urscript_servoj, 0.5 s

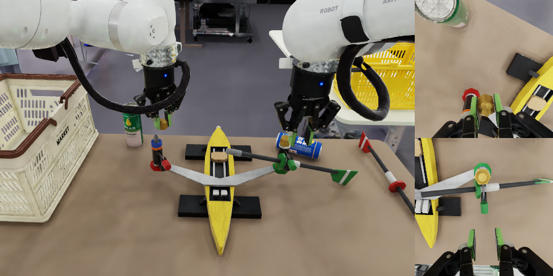R joints 10 -5 11 -118 1 114 17, 490 -208 195, -1 0 -100, 10 -100 0, 33. L joints -31 26 9 -83 -3 110 -53, 631 120 144, 0 1 -100, 52 -85 -1, 25. Camera -93 -8 585, 83 1 -56, 2 -100 2
servoj([0.1755, -0.0901, 0.1991, -2.0665, 0.0228, 1.9867, 0.2880]) # right
rq_move(160) # right
servoj([-0.5463, 0.4611, 0.1540, -1.4438, -0.0610, 1.9208, -0.9226]) # left
rq_move(183) # left

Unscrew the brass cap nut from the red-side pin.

rq_move(161) # right
servoj([-0.4931, 0.6351, 0.1147, -1.3400, -0.0705, 1.9923, -0.6837]) # left
rq_move(255) # left
